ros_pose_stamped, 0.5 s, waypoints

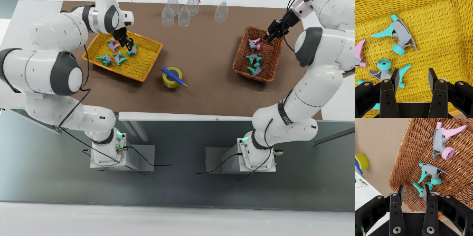R 516 -447 150, -26 56 -78, 15 -78 -61, 41. L 455 322 123, -2 -6 -100, -56 -83 6, 48. Camera -278 19 1054, 33 1 -94, 3 -100 0
right_pose: {position: {x: 0.5160, y: -0.4471, z: 0.1504}, orientation: {x: -0.938, y: -0.112, z: 0.103, w: 0.311}}
right_gripper: {position: 0.0406}
left_pose: {position: {x: 0.4554, y: 0.3224, z: 0.1229}, orientation: {x: 0.956, y: -0.291, z: 0.002, w: 0.033}}
left_gripper: {position: 0.0480}

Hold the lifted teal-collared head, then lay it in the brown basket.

right_pose: {position: {x: 0.5133, y: -0.4495, z: 0.1557}, orientation: {x: -0.938, y: -0.101, z: 0.118, w: 0.311}}
right_gripper: {position: 0.0401}
left_pose: {position: {x: 0.4827, y: 0.3853, z: 0.0765}, orientation: {x: 0.937, y: -0.349, z: 0.000, w: 0.001}}
left_gripper: {position: 0.0474}
